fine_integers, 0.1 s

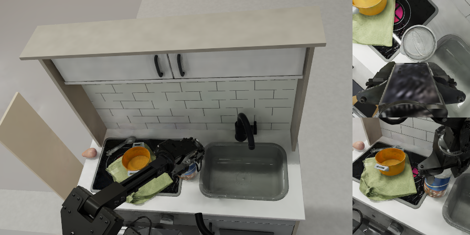R 212 -84 172, 26 17 -95, 69 -72 6, 48. Camera -201 -239 927, 59 21 -78, 12 -98 -18
21187,-8391,17180,-28185,-11427,-4757,4775

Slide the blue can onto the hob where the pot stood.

21306,-9100,16974,-28000,-11144,-4816,4820
